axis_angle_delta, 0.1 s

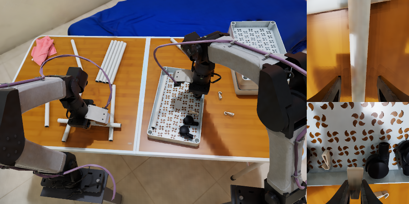R 343 -84 78, 0 0 -100, 99 -14 0, 11. L 205 316 32, -2 0 -100, -100 -1 2, 40. Camera -78 0 731, 49 10 -87, 11 -99 -5

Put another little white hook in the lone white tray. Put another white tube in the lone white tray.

right position: 0.3 0.3 -3.6; rotation: -0.06 -0.02 1.00 2.5; gripper: 0.6
left position: 0.2 -0.1 -1.3; rotation: 0.28 -0.36 -0.89 0.4; gripper: 4.1
